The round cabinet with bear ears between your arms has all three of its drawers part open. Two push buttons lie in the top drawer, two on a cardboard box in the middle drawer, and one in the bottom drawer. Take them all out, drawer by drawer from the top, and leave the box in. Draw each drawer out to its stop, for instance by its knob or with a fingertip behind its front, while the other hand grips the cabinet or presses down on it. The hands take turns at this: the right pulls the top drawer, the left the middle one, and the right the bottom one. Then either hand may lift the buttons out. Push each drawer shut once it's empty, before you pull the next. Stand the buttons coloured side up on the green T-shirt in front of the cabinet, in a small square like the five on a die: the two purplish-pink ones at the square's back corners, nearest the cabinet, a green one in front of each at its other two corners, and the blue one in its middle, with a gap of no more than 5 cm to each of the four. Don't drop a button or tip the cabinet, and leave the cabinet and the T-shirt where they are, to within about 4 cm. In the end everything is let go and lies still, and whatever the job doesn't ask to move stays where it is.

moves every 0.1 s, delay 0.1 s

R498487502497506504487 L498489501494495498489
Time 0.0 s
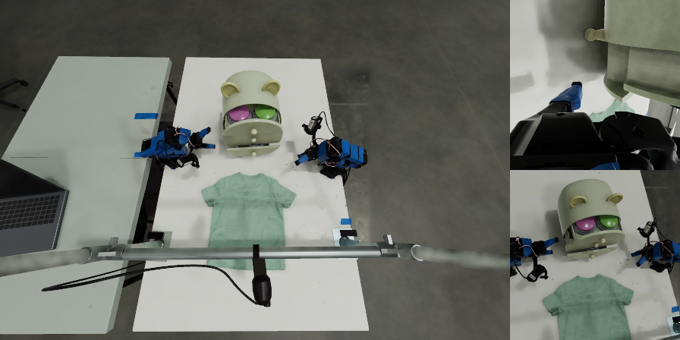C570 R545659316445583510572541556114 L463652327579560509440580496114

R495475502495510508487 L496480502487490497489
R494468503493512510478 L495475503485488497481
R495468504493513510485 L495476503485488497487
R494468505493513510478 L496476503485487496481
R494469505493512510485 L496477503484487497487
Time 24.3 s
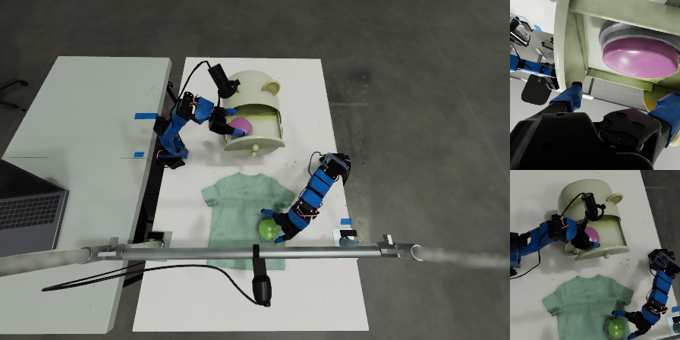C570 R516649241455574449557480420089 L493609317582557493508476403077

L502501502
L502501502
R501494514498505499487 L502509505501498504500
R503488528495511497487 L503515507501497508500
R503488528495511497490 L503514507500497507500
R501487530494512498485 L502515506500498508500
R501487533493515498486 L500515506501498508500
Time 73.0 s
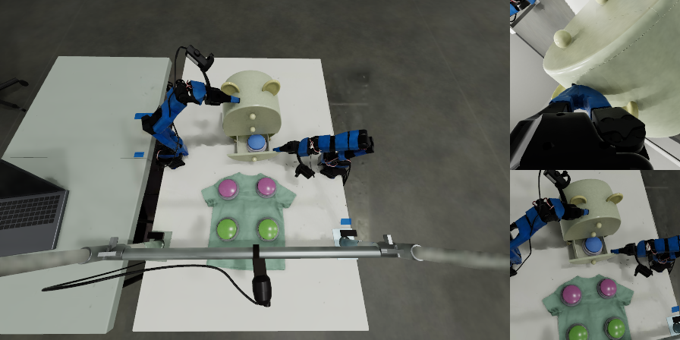C570 R524655322422561515438428468000 L487610346583548527554439442000

R500500487500493500500 L502508500499500504500
R501500486500492500500 L502508500500501503500
R501500487500493499500 L502508501500500504500
R501500487500493499500 L502507501499500504500
R501500488500493499500 L502508500499500504500
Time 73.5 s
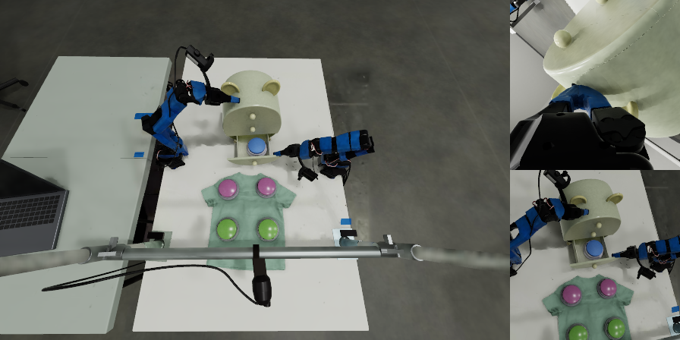C570 R524655318421560509441428464000 L487610346583548527554439442000

R501501488500494499500 L502508500500501503500
R501502490500495499500 L502508501500500503500
R502503493500496498500 L502508501499500504500
R502502495500497498500 L502508500499501504500
R502502495500497498500 L502508500500501503500
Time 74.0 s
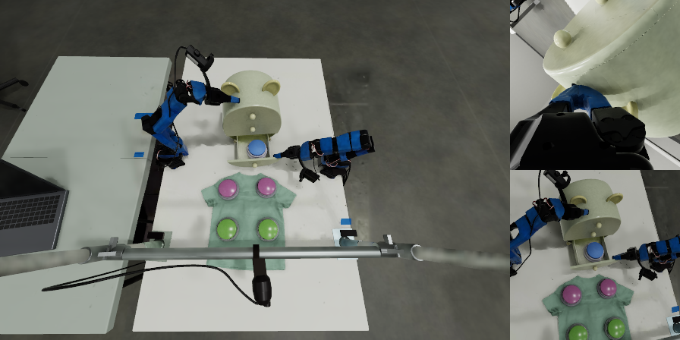C570 R523654316420559506443427462000 L487610346583548527554439442000

R502503495500497498500 L502508501500500504500
R502503495500497498500 L502508501499500504500
R502503495500497498500 L502508500499500504500
R502503495500497498500 L502508500500501503500
R502503495500497498500 L502508501500500504500
R502503495500497498500 L502507501499500504500
R502503495500497498500 L502508500499500503500
R502503495500497498500 L502508500500501503500
R502503495500497498500 L502508501500501504500
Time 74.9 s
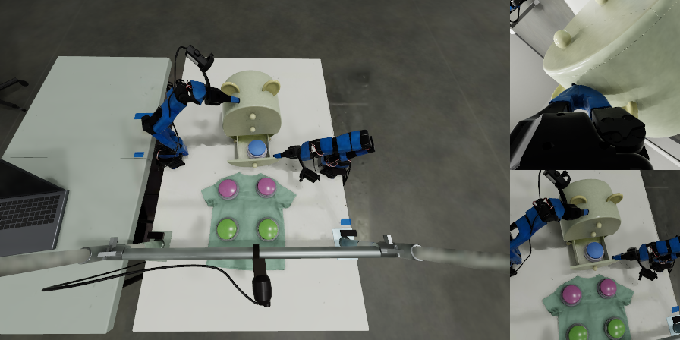C570 R523654316420559506443427462000 L487610346583548527554439442000

R502503495500497498500 L502508501499500504500
R502499504500502498500 L501493498502503502500
R502496513500507498500 L499478495506505501500
R502495517500508498500 L499474495507505498500
R499483513503504498514 L493482485508509500500
